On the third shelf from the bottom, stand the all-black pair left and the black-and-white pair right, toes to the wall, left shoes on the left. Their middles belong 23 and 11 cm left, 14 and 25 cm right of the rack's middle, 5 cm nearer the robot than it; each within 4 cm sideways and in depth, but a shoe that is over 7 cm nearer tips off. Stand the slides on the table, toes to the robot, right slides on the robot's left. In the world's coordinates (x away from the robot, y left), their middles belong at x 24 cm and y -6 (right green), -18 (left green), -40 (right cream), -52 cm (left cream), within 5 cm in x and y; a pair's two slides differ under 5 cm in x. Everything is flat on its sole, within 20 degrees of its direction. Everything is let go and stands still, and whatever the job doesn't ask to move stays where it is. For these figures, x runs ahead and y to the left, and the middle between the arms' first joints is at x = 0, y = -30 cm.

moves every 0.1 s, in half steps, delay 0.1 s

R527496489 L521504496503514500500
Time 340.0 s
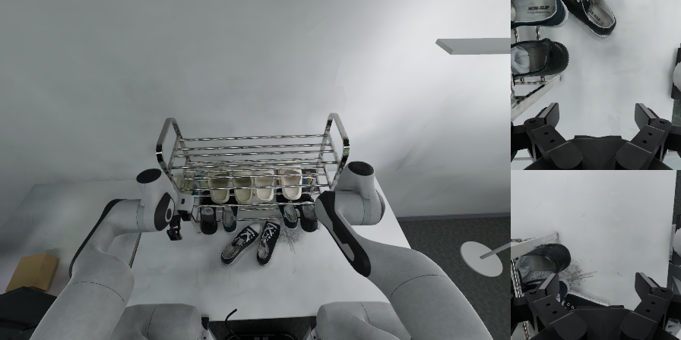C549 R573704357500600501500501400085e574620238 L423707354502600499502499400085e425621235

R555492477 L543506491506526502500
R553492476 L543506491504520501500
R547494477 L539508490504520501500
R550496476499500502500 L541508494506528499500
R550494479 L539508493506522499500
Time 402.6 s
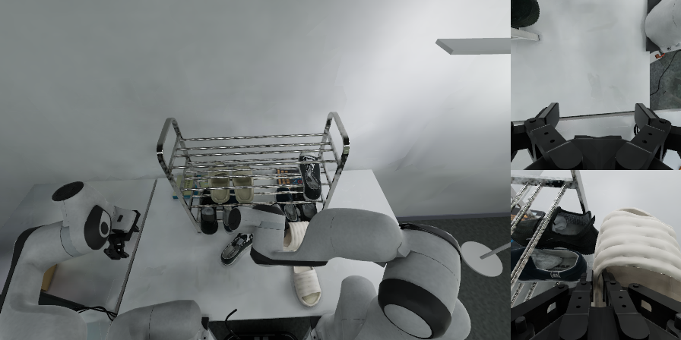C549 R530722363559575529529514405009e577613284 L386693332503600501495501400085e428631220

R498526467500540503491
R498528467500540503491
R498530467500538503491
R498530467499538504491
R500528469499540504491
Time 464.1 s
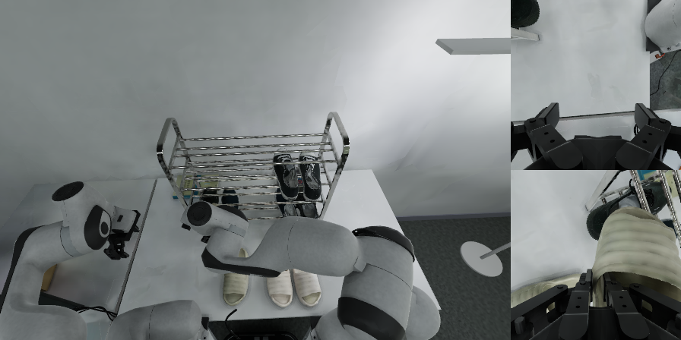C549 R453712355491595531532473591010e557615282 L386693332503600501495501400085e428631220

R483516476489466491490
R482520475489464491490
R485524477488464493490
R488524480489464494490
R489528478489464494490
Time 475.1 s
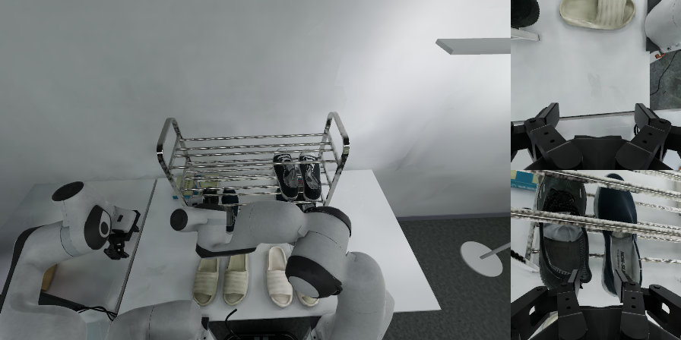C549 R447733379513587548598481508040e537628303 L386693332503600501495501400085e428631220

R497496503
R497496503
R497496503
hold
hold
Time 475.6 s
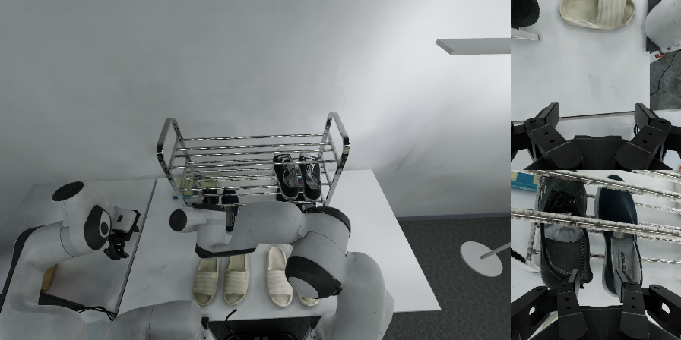C549 R447732379513586548598481508040e536628303 L386693332503600501495501400085e428631220

hold
R497504516500498500490
R496508533500498500490
R497514544499498502494
R496514543
R497530526
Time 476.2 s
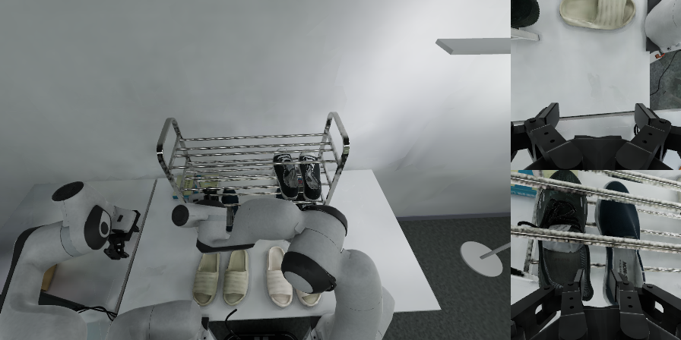C549 R447734385513586549598481508030e535630305 L386693332503600501495501400085e428631220

R496546515
R496538505
R498528509
R499522507
R499528504
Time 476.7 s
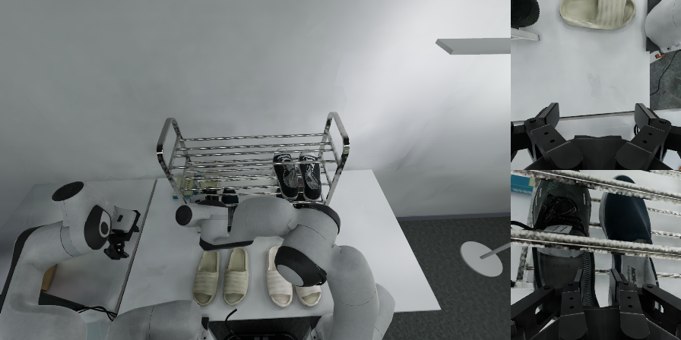C549 R446742389512587548598481509030e532634309 L386693332503600501495501400085e428631220

R497528503
R498516506
R499514504
R499510504
R499504502
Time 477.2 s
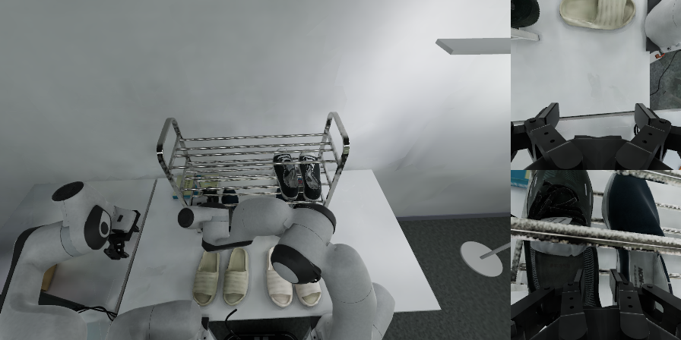C549 R446748390512587549598481509030e530637311 L386693332503600501495501400085e428631220

R498500499500500500470
R500502497500500500470
R500502497500500500474
R500500500500500500482
R500500500500500500491
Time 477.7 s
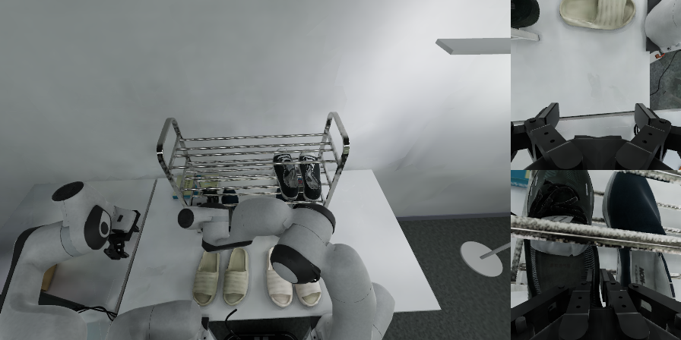C549 R446748389513586549598481509007e530637311 L386693332503600501495501400085e428631220

R500500500500500500495
R500500500500500500495
R500500500500500500495
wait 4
R499496494
R500494490
R503492484
R504490483
R503488487
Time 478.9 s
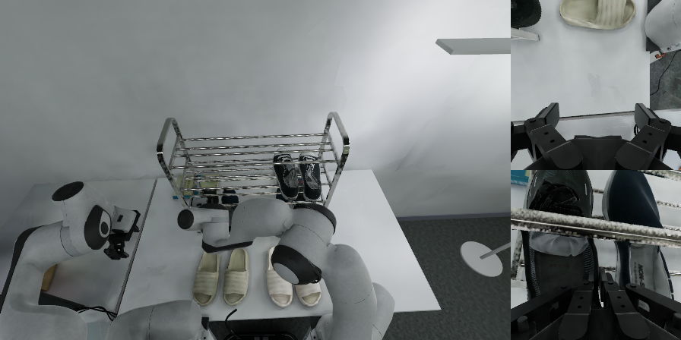C549 R446748388513587549598481509005e530636311 L386693332503600501495501400085e428631220

R504492495
R504494498
R503496500
R503496500
R503496500
R503496500
R503496500
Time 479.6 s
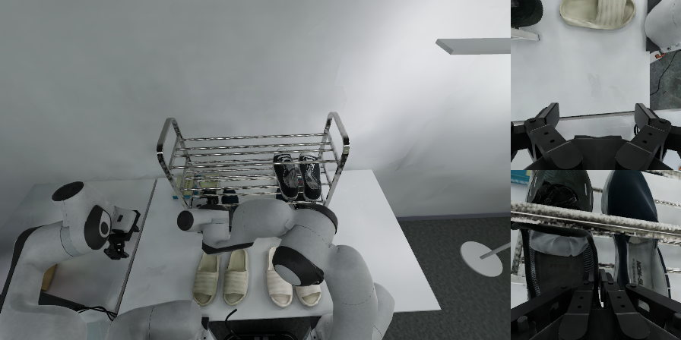C549 R447747386512586549598481509005e531635310 L386693332503600501495501400085e428631220

hold
hold
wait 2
R507500472
R513498443
R515498425
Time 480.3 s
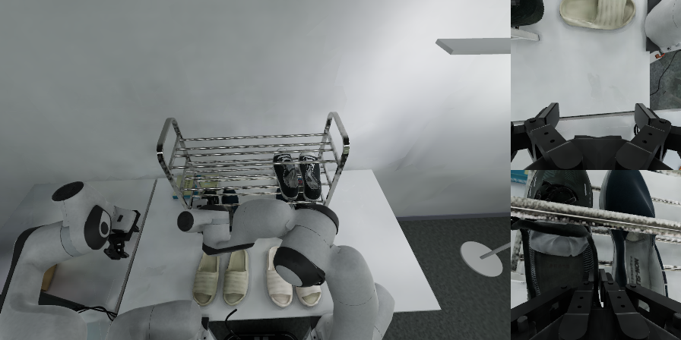C549 R448747383513587548598481508005e532634308 L386693332503600501495501400085e428631220

R514496429
R518496437
R517494434498498499495
R513482433496498499495
R510474434494502498495
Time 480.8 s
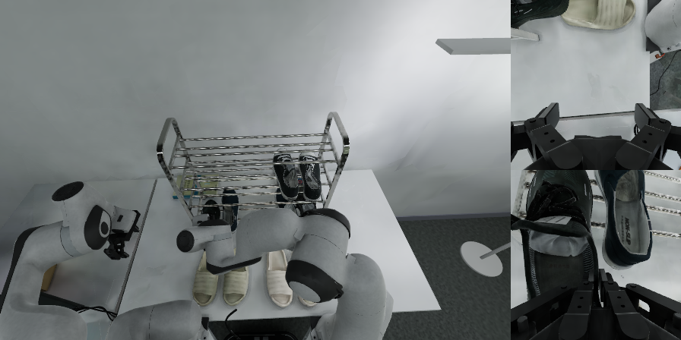C549 R451745365513587548598480509005e537627300 L386693332503600501495501400085e428631220

R512470438494502498495
R508456424491500498495
R505442414487498497495
R500422418487500494495
R495414427488500496495
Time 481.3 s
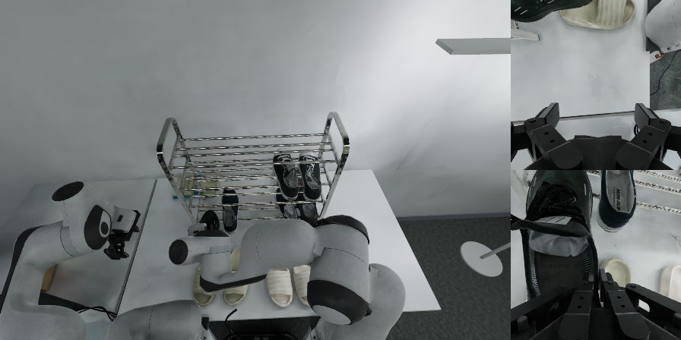C549 R453734345515590541597479510005e544620290 L386693332503600501495501400085e428631220

R490408448493500496495
R489400463494502498495
R492392478500502497495
R493390487501502498495
R499390494507502501495
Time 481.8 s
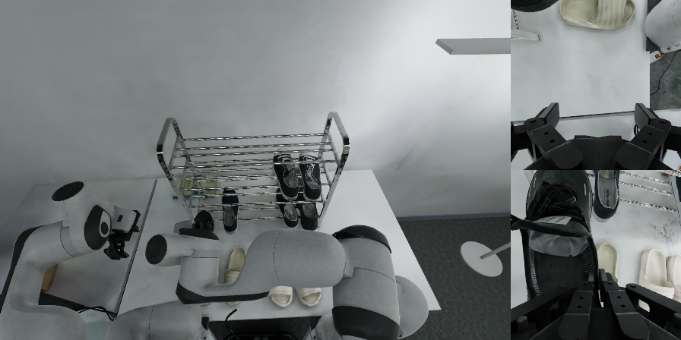C549 R451708334517591537597478510005e552616281 L386693332503600501495501400085e428631220

R501390496509502502495
R506392508513500503495
R509394520515500504495
R510414557515502504495
R508432582512504502495
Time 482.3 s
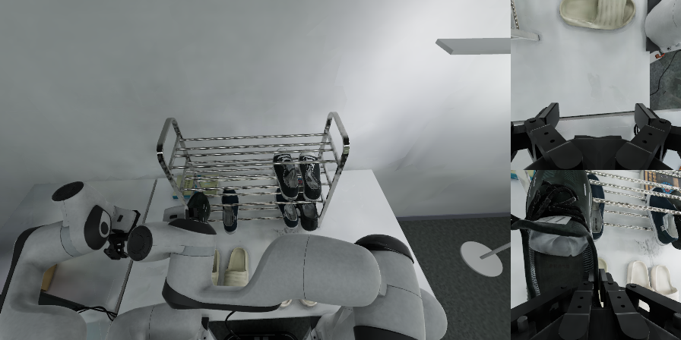C549 R453680337515588546598480506005e558614276 L386693332503600501495501400085e428631220

R502472589
R495492579
R494502570500500500495
R495498545
R495500547
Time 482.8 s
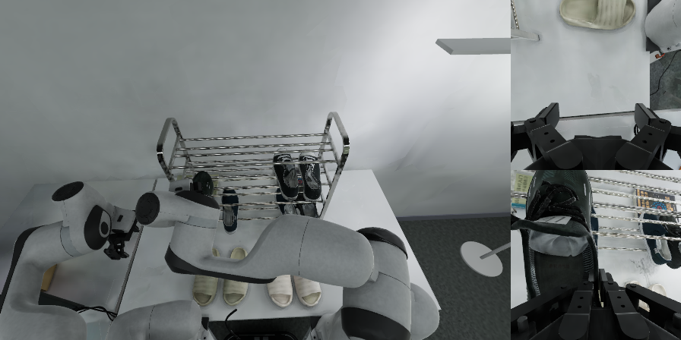C549 R454674356515586548598481503005e555615281 L386693332503600501495501400085e428631220

R494504555500500500495
R496504559
R495502563
R492498558
R494498542
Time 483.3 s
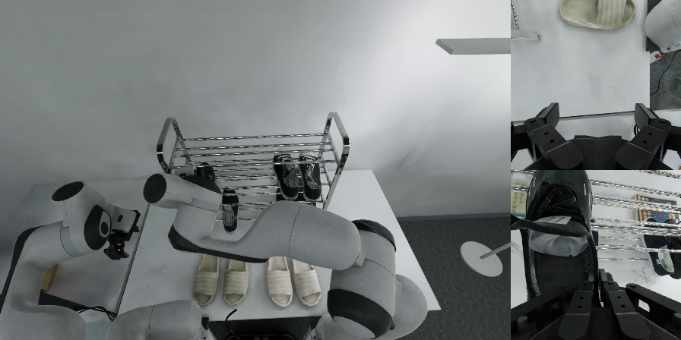C549 R454675369516586548598481503005e552616286 L386693332503600501495501400085e428631220

R496500543
R494498536
R495496545
R496502533
R495502522
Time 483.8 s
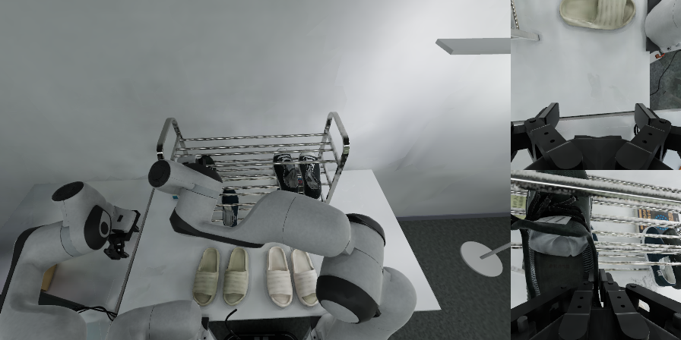C549 R454675380516587548598481503005e549618291 L386693332503600501495501400085e428631220

R493498518
R495496525
R497502523
R498500519
R498498512
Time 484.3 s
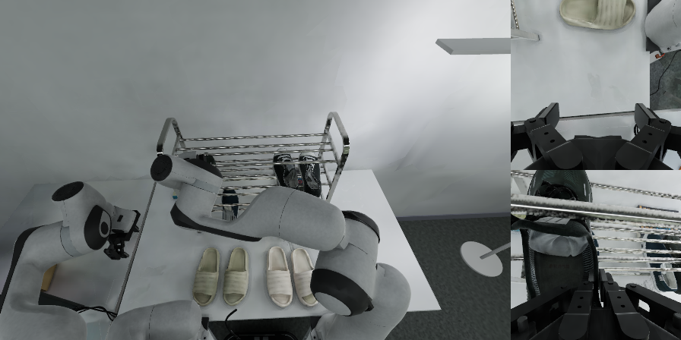C549 R453675384516587548598481503005e547620294 L386693332503600501495501400085e428631220

R497502513
R496510512
R496510512
R496504507
R497500503
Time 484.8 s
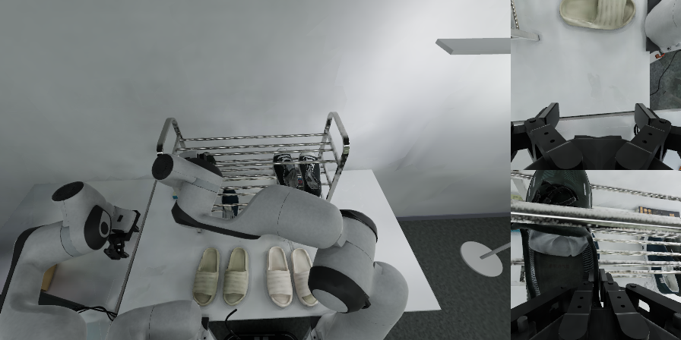C549 R453676386516587548598481503005e547620295 L386693332503600501495501400085e428631220

R497500503500500500525
R497500503500500500525
R497500503500500500523
R500504500498500499515
R500504500500500500506
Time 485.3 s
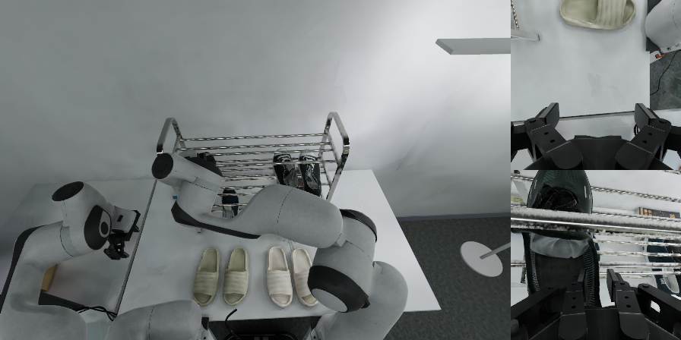C549 R453676387515586548598481503027e547620295 L386693332503600501495501400085e428631220

hold
hold
hold
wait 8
R499470494
R500440490
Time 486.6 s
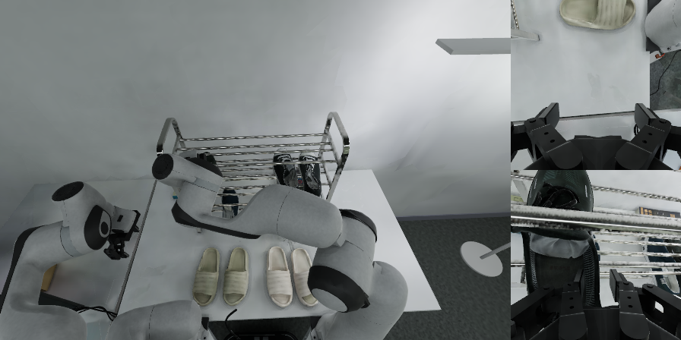C549 R453676387515586548598481503030e547620295 L386693332503600501495501400085e428631220

R501432486 L526512509503508500460
R500450484 L552524519506516499460
R497466487 L569532526508520499460
R498476493 L541520516506512499467
R506474474 L538518513504512498476
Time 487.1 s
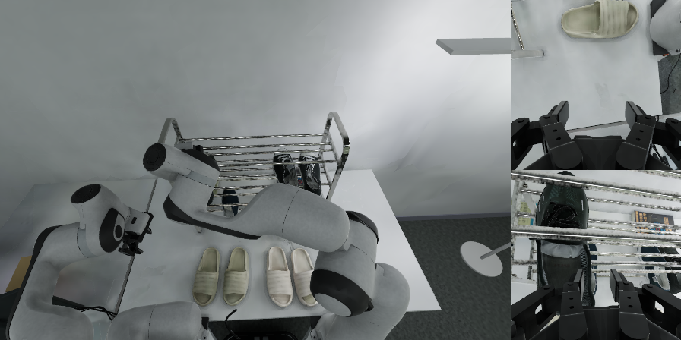C549 R453663383515586548598481503030e547619293 L395697336504600504485504401060e425633217

R509478454 L549522516504516498484
R512472438 L569530523507520498493
R509480461 L543520514506512499500
R530500478497504500540 L540516512506512499500
R554512482496508499540 L550518515506516499500
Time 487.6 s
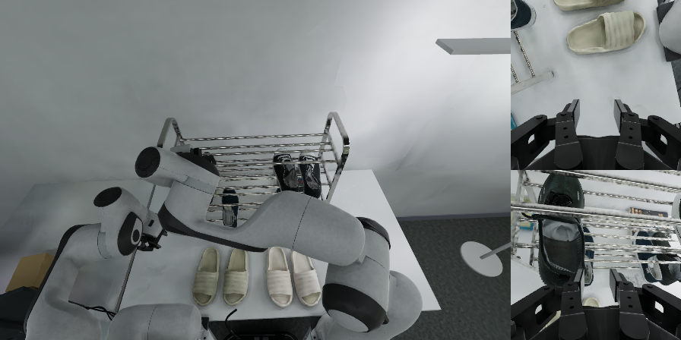C549 R455658373516586548598481503032e551617287 L407703339506600507472508405040e421634216

R569508469496510499540 L570528521506520499500
R541500474497506500540 L544518515503512500500
R541508484497508500535 L540514514501510498500
R553514492494512501527 L550516518504514498500
R574514483494514501519 L570526521504518498500
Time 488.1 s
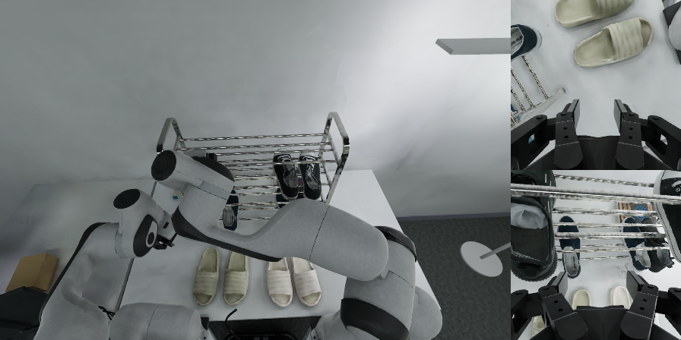C549 R469660369520588543598480495071e559614280 L420707343508599509459512410040e417634217

R548504482496508502510 L545520514503512500500
R543508486497510500500 L540514514501512498500
R553514489494514501500 L551514516504516498500
R574512485492516501500 L572522520503518500500
R548504485496510502500 L547518515503512500500
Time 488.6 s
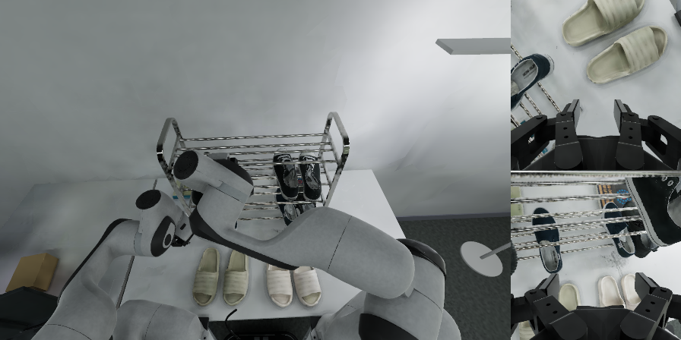C549 R484663365525589537597480484085e566613273 L434712347510599511446515417040e412630223

R543506486496510502500 L541512516501510498500
R553512486496514502500 L551512516501514498500
R574512485493518502500 L572518520502518501500
R549504488496512502500 L550514518502512501500
R543506486495512503500 L543510517502510501500
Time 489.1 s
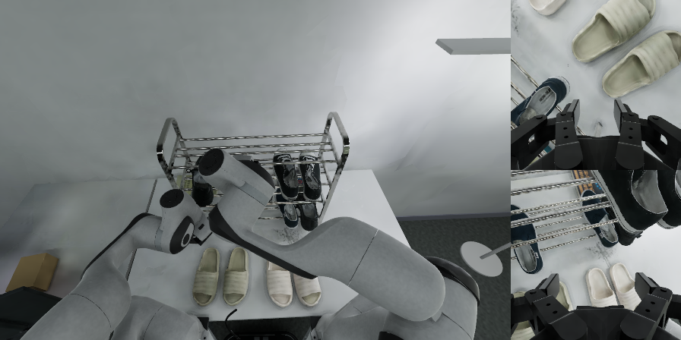C549 R499665361528591530594480472085e573613265 L449716351511599511435516425040e410624233

R553510486495516503500 L551510516502514501500
R574510483493518505500 L573516521502516501500
R547504487497510503500 L550512518500510500500
R541508487497510503500 L542510518500510500500
R551512488495516503500 L550510518500512503500
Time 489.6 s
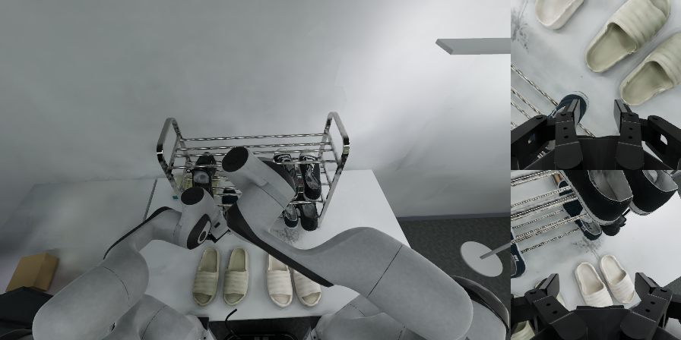C549 R513668358529593523590481461085e578614258 L461719355512599511427516433040e412618245

R572512484493518505500e533508472 L572516522502514504500
R546504488496510505500e528506482 L550512518500510503500
R540508486498510506500 L543508517500508503500
R551512485496516505500 L550508518502512504500
R574514483495520506500 L572514522505514507500
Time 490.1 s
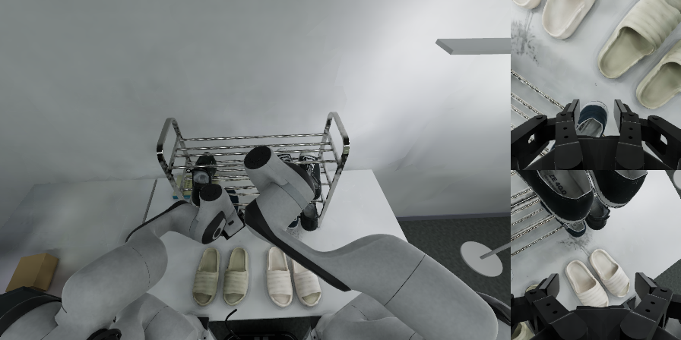C549 R527671355529595516585483450085e584615252 L474722359510599511420514442040e417615255

R547506487498512506500 L547512518503508505500
R540508486498510506500 L540508517503508505500
R550512486498516506500 L550508518505510507500
R572514484496520507500 L572514522506512508500
R546506488498510506500 L549514516503508505500
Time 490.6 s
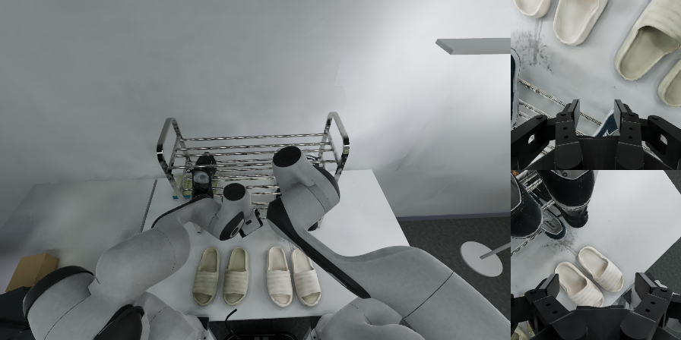C549 R542674351526596509576485437085e588619244 L489725364506599514414512451040e424613266

R541506487498510506500 L540506517506506505500
R551510488498516506500 L549506516509508508500
R572514484498520509500 L573512518510510510500
R547508487499512507500 L550514515506508508500
R541506487501512506500 L543506517509506508500
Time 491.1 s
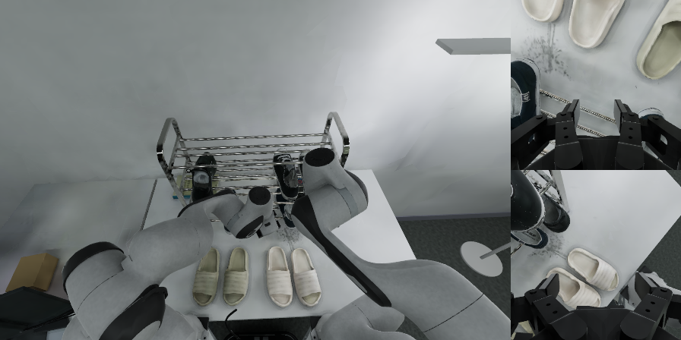C549 R557677347521598504567488427085e592623236 L504728367501598519409509459040e433613277

R553510489498516506500 L550506515514508509500
R572512484498520509500 L573510515515510510500
R547506489501512506500 L551512513509506505500
R543506489502512504500 L543506517511504506500
R553510489501516506500 L551502516516506508500
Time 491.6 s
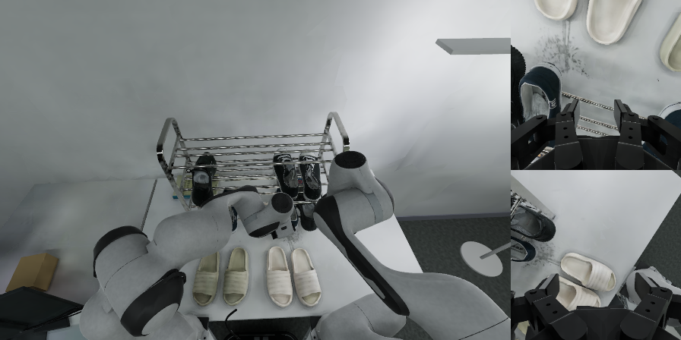C549 R569680344516599501557491418085e593627229 L517730371497596528406507466040e440615285

R575514484500520510500 L575508515520508511500
R549506488499512507500 L551508510512504507500
R542508490499512504500 L543504517515504507500
R553510489501516506500 L549500519519506508500
R574514485501520508500 L573506515524506509500
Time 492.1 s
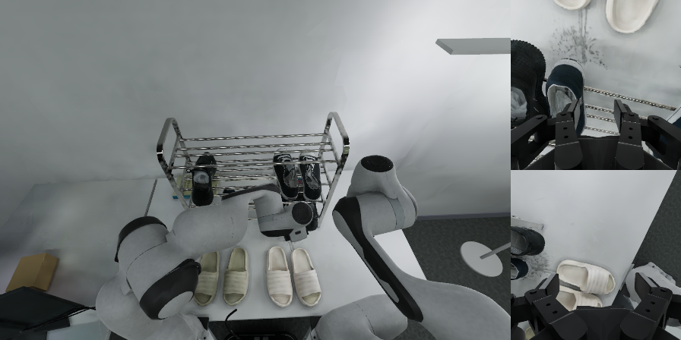C549 R583683341511599498544494410085e592631224 L530730374493591542404505472040e446618292

R550506489502512507500 L551506510515504507500
R542508490502512504500 L541500516515504507500
R554510490501518506500 L546498517519506508500
R571514486501520508500 L564502513522506508500
R550508489502512507500 L546506507516502505500
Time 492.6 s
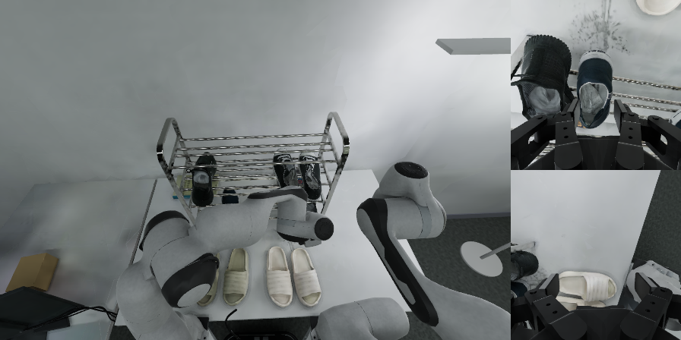C549 R598686337504600498528497404085e590634220 L544731377490582557402502479040e455623298

R533506494502510504500e487502494 L530498514513502503500
R532506492502512504500e485500496 L527496514513504503500
R538506492502510504500 L531502507512502504500
R529504496500506503500 L526504503509500505500
R520504498502506501500 L519500508509502502500
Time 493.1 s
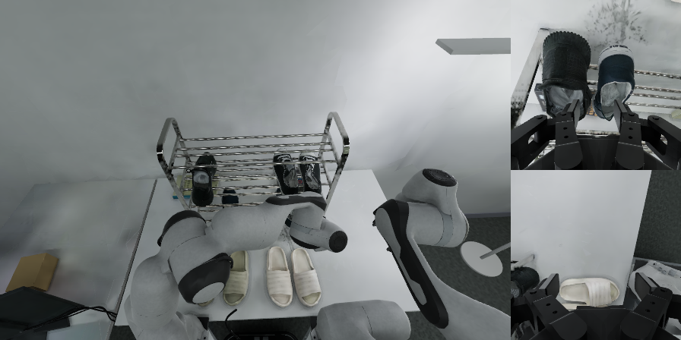C549 R608688335500600499518499402085e586635218 L553732378488575565402501481040e462628301

R518502500502506501500 L515498507507502501500
R518502497502504501500 L512502504506502502500
R515502497499504502500 L513500503
R515502497 L513498506506500502500
R517500498500504503500 L513500506506500502500
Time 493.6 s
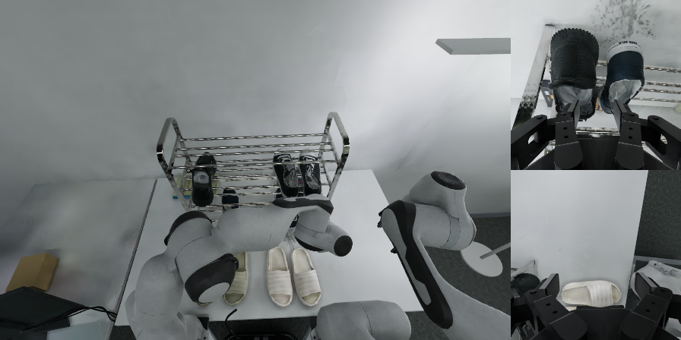C549 R612689334499600500513500401085e586635218 L556731380488571569402500482040e465630301

R513498500 L512502502
R507498501 L504502501
L499498504
hold
hold
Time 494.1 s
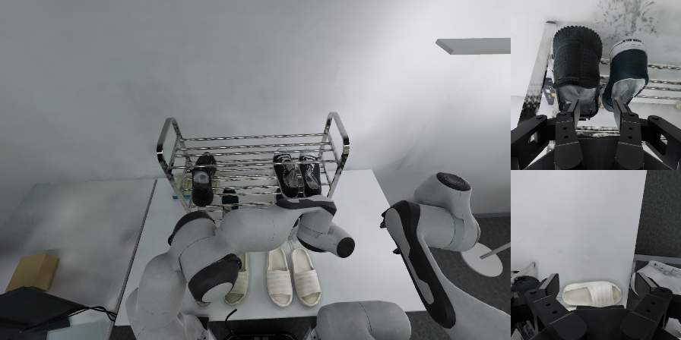C549 R614689333498600500512500401085e586635218 L558732380487570570402500482040e467631302

hold
L497504516501502498490
L495510532500500500490
L492518542500500500493
L496520540
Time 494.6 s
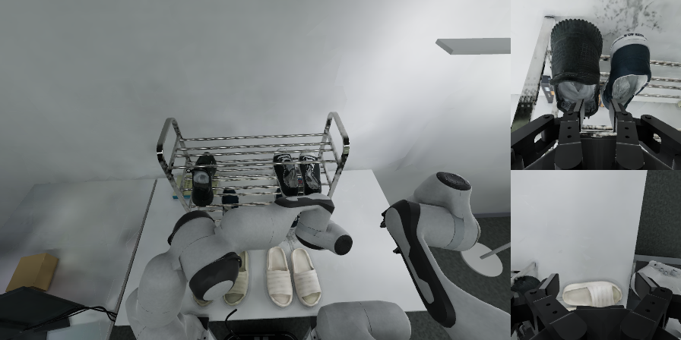C549 R614689334498600500512500401085e586635218 L557733384487569571402500482030e467632303

L501534521
L501548508
L503538500
L503530503
L502522504
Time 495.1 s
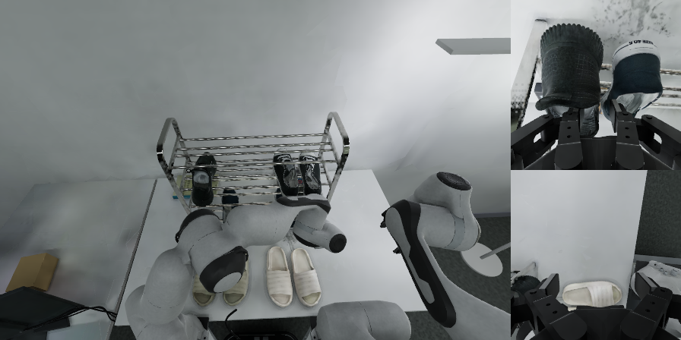C549 R614689334498600500512500401085e586635218 L556742388487570571401500483030e470636307

L500530503
L502530501
L503520503
L502520501
L500516503
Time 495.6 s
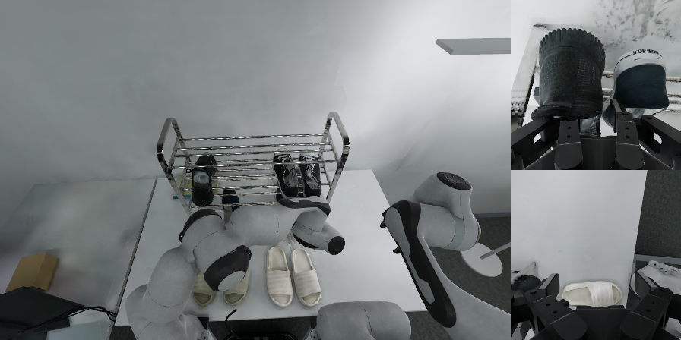C549 R614689334498600500512500401085e586635218 L556747388487569571401500483030e472638308

L499506502
L500500500500500500470
L500502500500500500470
L500502500500500500472
L500502500500500500481
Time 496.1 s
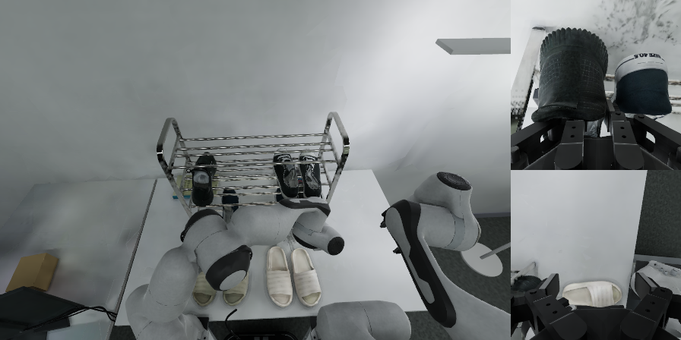C549 R614689334498600500512500401085e586635218 L556748388487569571401500483014e472639309

L501502498498500499490
L503500500498500499493
L503500500498500499493
L503500500500500500493
hold
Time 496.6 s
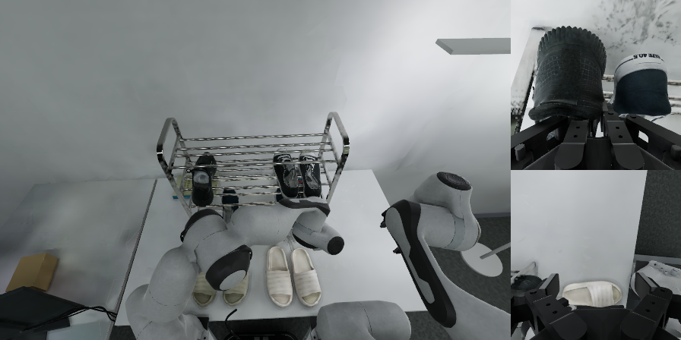C549 R614689334498600500512500401085e586635218 L556748388487570571402500483007e472639309

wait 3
L498498496
L496496489
L494494485
L491492482
L490488490
L491490495
L493492499
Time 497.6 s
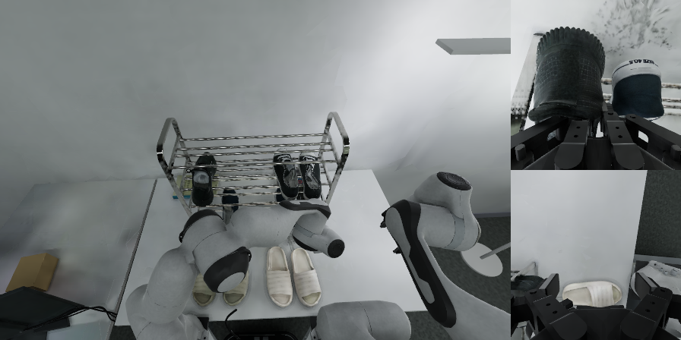C549 R614689334498600500512500401085e586635218 L556748385488570571401500483006e472638307

L494494501
L494494501
L494494501
L494494501
L496496502
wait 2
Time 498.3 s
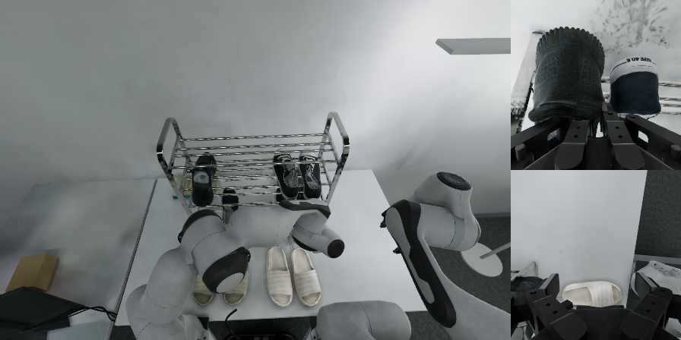C549 R614689334498600500512500401085e586635218 L555747385487570571402500483006e471637307

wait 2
L485498475494502501494
L471496450489504501494
L469488431486506499494
L479482434487508497494
L487486433487510497494
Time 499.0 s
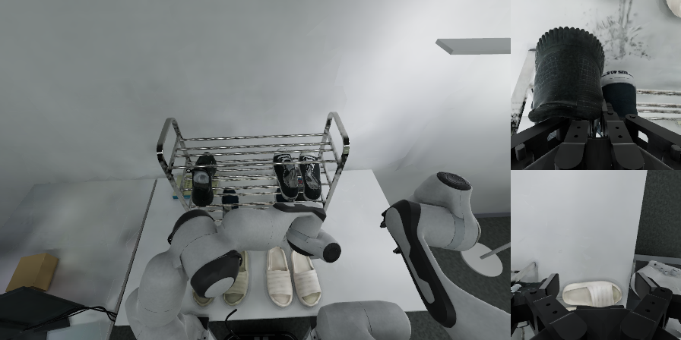C549 R614689334498600500512500401085e586635218 L551746375490574566401499486006e466631303

L489488431487508497494
L489484431488508496494
L492480431488510496494
L492482437490510497494
L490476440493508496494
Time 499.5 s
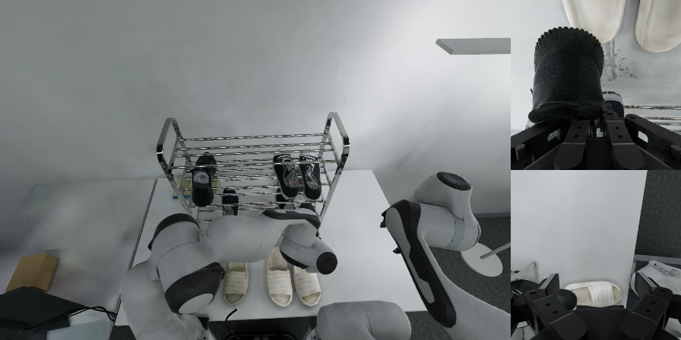C549 R614689334498600500512500401085e586635218 L549741358497581559400501494006e458623295

L491468441494510495494
L489462437494510495494
L490476461495506496494
L478462461497506497494
L465440451498508496494
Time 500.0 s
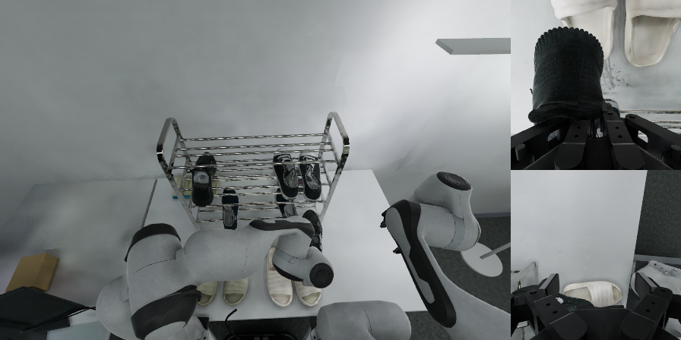C549 R614689334498600500512500401085e586635218 L546734344504583555400504501006e447617283

L436414448
L422414460503500500494
L414432482500496503494
L415434490500494503494
L411432492500494503494
